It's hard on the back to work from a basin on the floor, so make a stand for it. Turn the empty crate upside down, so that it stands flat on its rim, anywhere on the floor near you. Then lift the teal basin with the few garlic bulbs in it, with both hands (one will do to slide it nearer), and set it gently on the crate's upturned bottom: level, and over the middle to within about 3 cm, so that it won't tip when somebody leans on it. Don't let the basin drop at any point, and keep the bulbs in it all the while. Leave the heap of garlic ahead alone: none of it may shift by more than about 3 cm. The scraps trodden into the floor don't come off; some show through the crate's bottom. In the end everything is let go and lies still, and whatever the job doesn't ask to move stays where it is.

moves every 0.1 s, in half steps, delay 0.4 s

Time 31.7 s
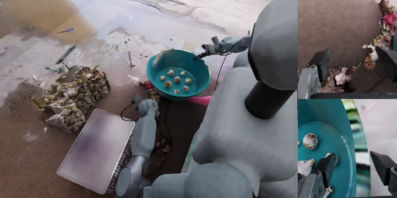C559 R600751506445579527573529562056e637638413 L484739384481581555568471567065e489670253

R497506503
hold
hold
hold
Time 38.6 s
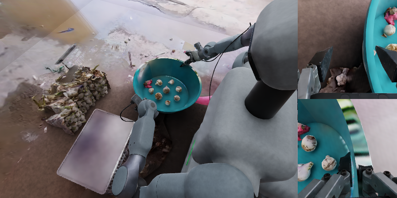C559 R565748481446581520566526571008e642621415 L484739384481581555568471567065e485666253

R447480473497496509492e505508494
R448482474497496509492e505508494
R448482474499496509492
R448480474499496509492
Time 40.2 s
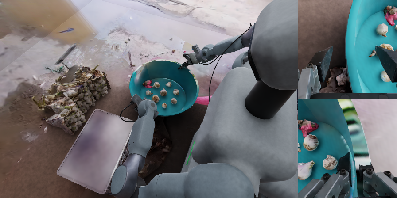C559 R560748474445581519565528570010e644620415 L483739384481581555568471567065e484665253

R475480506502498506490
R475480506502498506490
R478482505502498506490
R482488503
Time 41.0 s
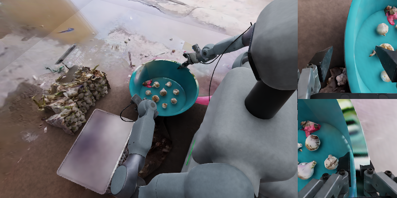C559 R558746474443580519564529571011e644619415 L483739384481581555568471567065e484665253

L509504489500496500490
L519508479500490500490
L525526486499490498493
L522538497499492498500
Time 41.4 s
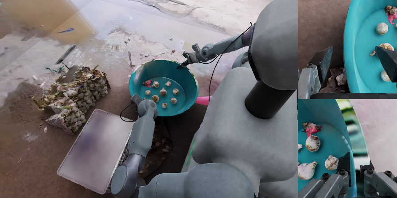C559 R558745474443580519564529571011e643619415 L483739384481581555568471567065e484665253

L507544510
L499542517
L493534519
L494528514
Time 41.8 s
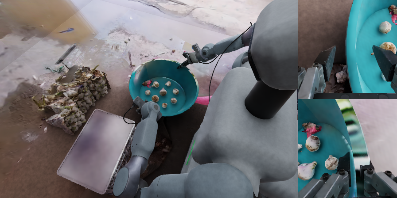C559 R558745474443580519564529571011e643619415 L486742381477581554564470571057e486667252

L497524511
L500514506
L500512506
L501512510
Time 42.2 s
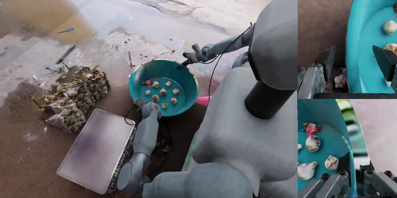C559 R558745474443580519564529571011e643619415 L485749384477581553563471572057e489669256

L500514508
L500512508
L500512508
L500510508
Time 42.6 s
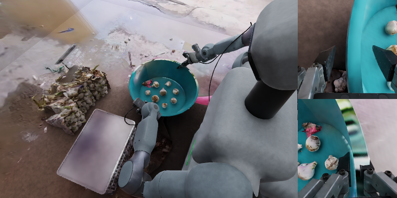C559 R558745474443580519564529571011e643619415 L484753386477581553563471572057e490670258

L501506504
L503502501
L505500503
L505500503
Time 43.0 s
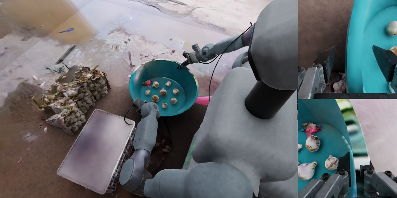C559 R558745474443580519564529571011e643619415 L484755387477581553563471572057e490670260

L505500503
hold
hold
hold
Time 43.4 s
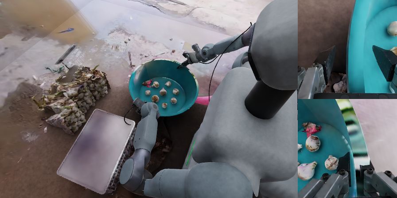C559 R558745474443580519564529571011e643619415 L484755388477581553563471572057e490671260

L501500502500498500460
L503500501500498500460
L503500503500500500460
L501500504500500500472
L498502501498498501484
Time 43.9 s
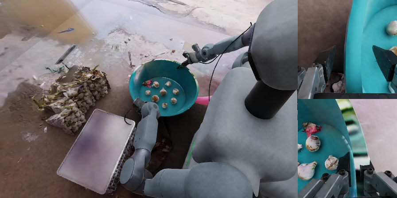C559 R558745474443580519564529571011e643619415 L484755388477581553563471572052e491671261

L497502499499498503488
R496496501 L497488503499498503488
R490492503 L496472508498498501488
R487484504 L495456512
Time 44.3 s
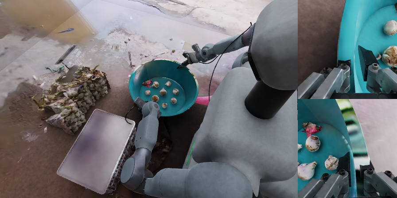C559 R558745474442580519564529571011e643619415 L485755389477581554563470572013e491671261

R480476510 L492440521
R475466508 L492422528507500502490
R473460500 L496412526507502502490
R470452486 L498406520506502500490
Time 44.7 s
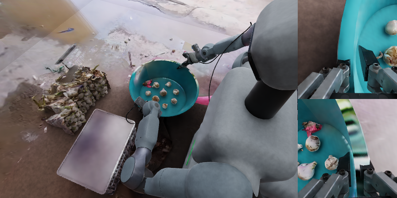C559 R558746473443580518564529571011e643619415 L486755388477583551562472573014e491671262

R467444475 L498402515508502500490
R459434465 L497396511511502501490
R453428458 L495392510511502501490
R447422452 L487388506511502501490
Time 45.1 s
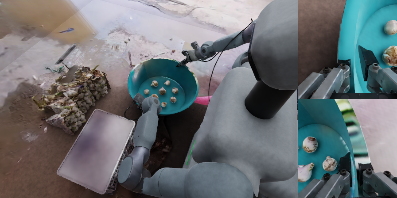C559 R555740474443580519564529571009e644615416 L484745387476584549562474574013e488668261

R445416450499496504491 L484384503512504498490e481482474
R444412448499496504491 L484382501512504498490e483482472
R444412448499496504491 L485382500512504498490
R444414448499496504491e512488490 L487384498513506500490
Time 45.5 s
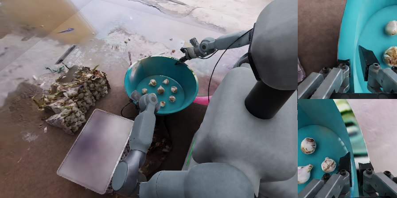C559 R550728469444581520565528570009e651615410 L479733381474584547560476576014e484665256

R443412447499494504491e507480496 L484384497513506500490
R448414447499494503491 L486384496513504500490
R450416447499496504491 L486386496513504500490
R449416445499496504491 L484386497511506501490
